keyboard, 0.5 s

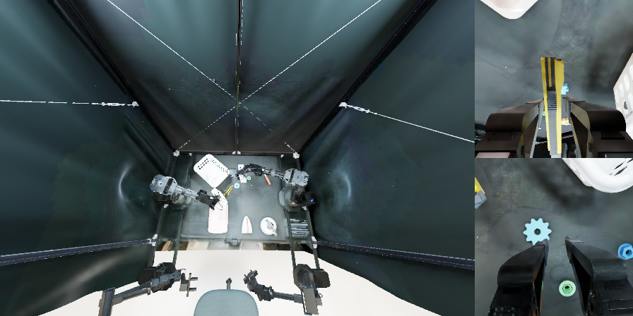R 17 1131 383, -42 90 -3, -12 -2 99, 17. L -68 1152 260, 41 82 40, -70 0 71, 20. Camera 1259, 1 89 45, 100 -2 0

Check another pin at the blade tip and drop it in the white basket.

R> d54 f27 s10 q5 l3 x1 L> x20
